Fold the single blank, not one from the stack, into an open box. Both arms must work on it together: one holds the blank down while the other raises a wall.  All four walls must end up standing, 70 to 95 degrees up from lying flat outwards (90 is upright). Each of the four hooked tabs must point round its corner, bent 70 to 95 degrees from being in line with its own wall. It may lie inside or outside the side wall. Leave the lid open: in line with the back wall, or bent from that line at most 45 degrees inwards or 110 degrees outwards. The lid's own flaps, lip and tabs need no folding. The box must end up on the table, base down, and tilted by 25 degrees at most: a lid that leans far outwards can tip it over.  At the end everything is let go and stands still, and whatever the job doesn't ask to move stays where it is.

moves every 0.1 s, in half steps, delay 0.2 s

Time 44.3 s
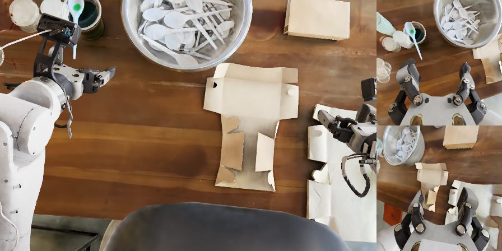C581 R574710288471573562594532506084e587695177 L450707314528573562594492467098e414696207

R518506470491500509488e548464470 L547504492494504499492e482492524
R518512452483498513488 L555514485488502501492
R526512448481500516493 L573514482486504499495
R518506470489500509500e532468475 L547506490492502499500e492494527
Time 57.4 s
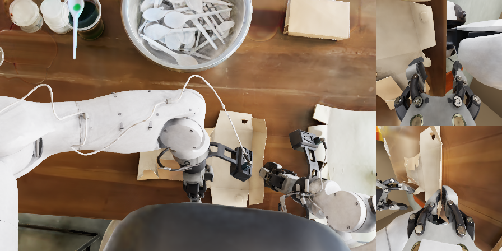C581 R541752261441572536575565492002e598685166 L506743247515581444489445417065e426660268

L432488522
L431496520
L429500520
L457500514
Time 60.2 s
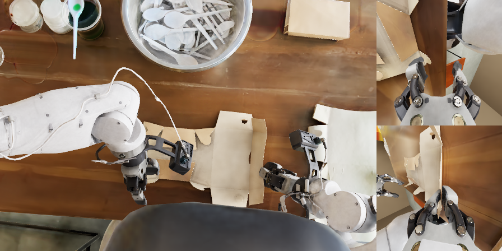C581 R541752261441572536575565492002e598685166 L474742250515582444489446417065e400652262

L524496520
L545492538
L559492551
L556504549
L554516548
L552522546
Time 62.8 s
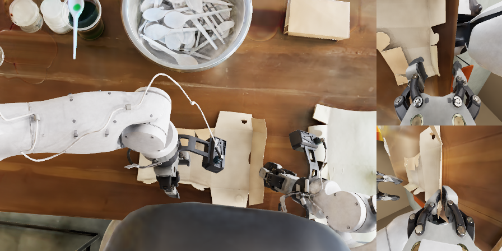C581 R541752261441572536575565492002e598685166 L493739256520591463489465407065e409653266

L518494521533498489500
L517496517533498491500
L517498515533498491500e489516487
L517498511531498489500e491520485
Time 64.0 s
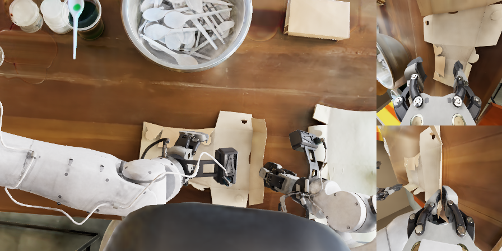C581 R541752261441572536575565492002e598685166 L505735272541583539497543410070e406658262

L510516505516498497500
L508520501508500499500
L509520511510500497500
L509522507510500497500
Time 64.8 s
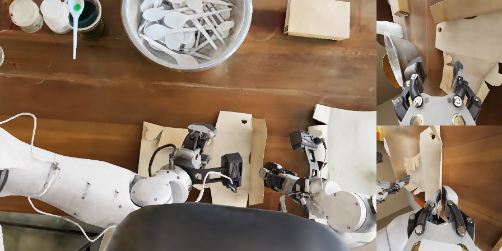C581 R541752261441572536575565492002e598685166 L510740278545568558502565424070e412666260

L506512503506500498500
L504512502
L504508498
L502504498
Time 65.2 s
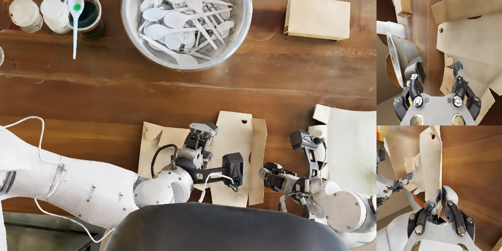C581 R541752261441572536575565492002e598685166 L511742280545565562503568426070e414668260

L502504498
hold
L500502496
L502502496
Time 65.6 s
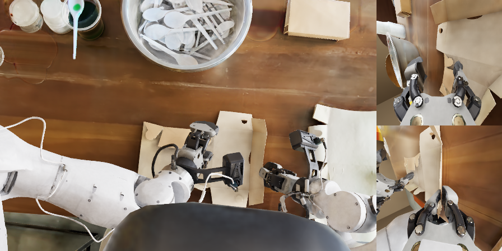C581 R541752261441572536575565492002e598685166 L511742280545564562503568427070e414668260

hold
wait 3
L499526510
L500552520
L494542521
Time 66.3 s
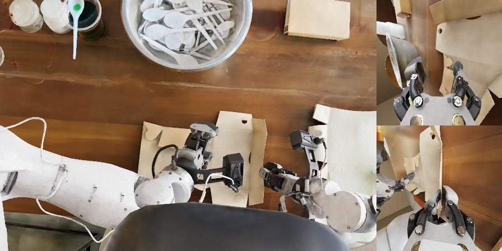C581 R541752261441572536575565492002e598685166 L511743280546564561503568426070e415668260

L495518516
L499504516
L500500518
L499488516
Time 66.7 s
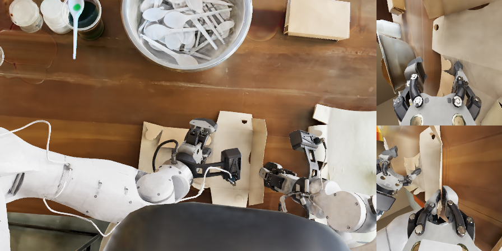C581 R541752261441572536575565492002e598685166 L511750283545565561503568426070e416670259

L497478516
L498470522
L496468528
L497470532
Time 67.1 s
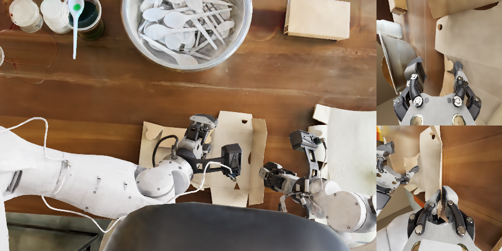C581 R541752261441572536575565492002e598685166 L511749285545565561503567426070e415669259

L499476532
L499482532e490496499
L497486532e490498497
L496494524
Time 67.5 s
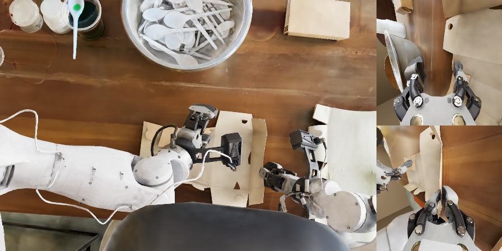C581 R541752261441572536575565492002e598685166 L510743291545565561502567426070e413666261

L496498518
L498490498
L500482482
L479492468
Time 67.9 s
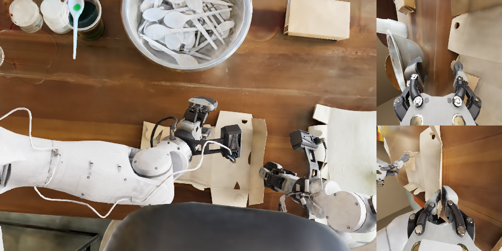C581 R541752261441572536575565492002e598685166 L510742294545565561503567426070e411665260

L451504464
L452510474
L455510472
L447508466
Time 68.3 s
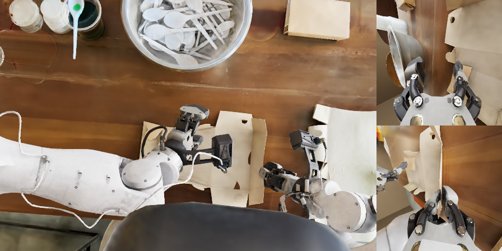C581 R541752261441572536575565492002e598685166 L505741289545564562503568427070e408665259

L455512470
L457510469e464500473
L449508466e455498466
L453512472
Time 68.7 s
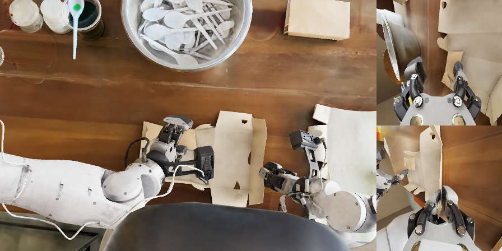C581 R541752261441572536575565492002e598685166 L495743283545564561503568427070e400663255

L482524496
L499536514
L500530518
L499514516
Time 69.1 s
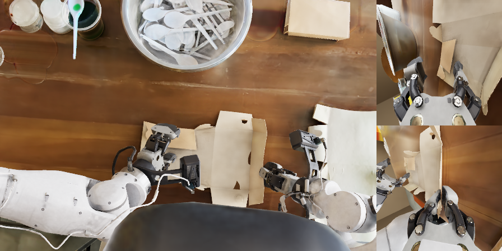C581 R541752261441572536575565492002e598685166 L489747280546565561503568426070e395663251

L501502516
L501500516
L502486518
L499474516
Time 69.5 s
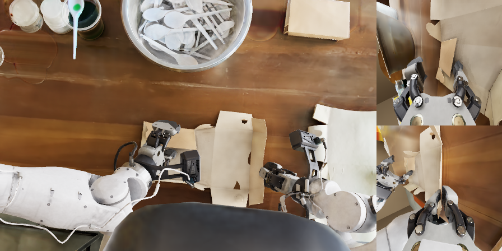C581 R541752261441572536575565492002e598685166 L489750282546565561503567426070e396664251

L500462524
L501460532
L503462540
L504468542
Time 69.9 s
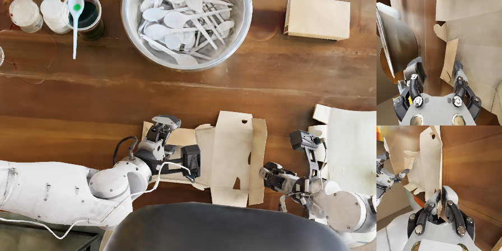C581 R541752261441572536575565492002e598685166 L490746285545565561502567426070e395662252

L504476544e496494500
L504482544e498498500
L499492534
L500496524
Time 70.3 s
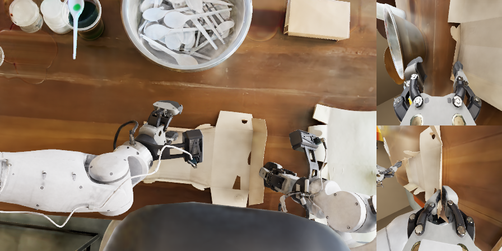C581 R541752261441572536575565492002e598685166 L491741293546565561502567426070e394659253

L498488500
L498482482
L473494470
L451508468
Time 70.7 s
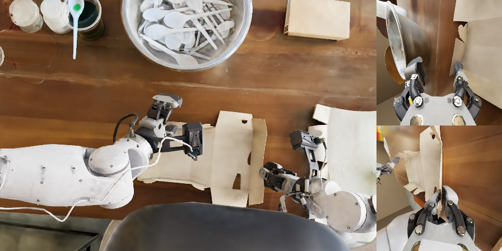C581 R541752261441572536575565492002e598685166 L490740295545565561503567426070e394659253

L445518470
L470510480
L477508486
L475506486
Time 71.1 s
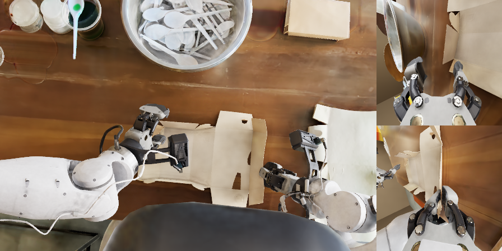C581 R541752261441572536575565492002e598685166 L483740289545565561503568426070e388657249

L473508484
L479506488
L483504489
L485504493
